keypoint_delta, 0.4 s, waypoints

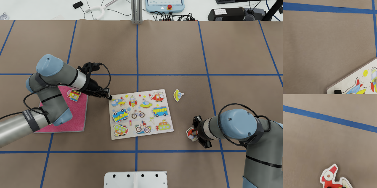R 262 675 57, 0 100 0, 22 0 -98, 19. L -154 673 231, 52 85 -8, 84 -53 -13, 0. Camera 692, 1 94 35, 100 -1 0

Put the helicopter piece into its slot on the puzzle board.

R500486500505501482496501519 L500500500496502501503498499
